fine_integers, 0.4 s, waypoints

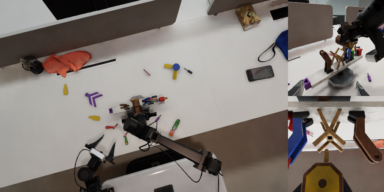R 409 28 199, 70 -2 -71, 5 100 2, 36. L 287 205 210, 70 -72 -3, -72 -70 1, 64. Camera 277 27 1353, 16 -4 -99, -26 -97 0
40896,2835,19929,660,23607,56,3590,28673,20506,20988,17849,-7445,17224,6448

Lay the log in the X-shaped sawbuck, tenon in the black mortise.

44148,3067,19021,621,23415,-188,0,28681,20509,20980,17850,-7455,17229,6584
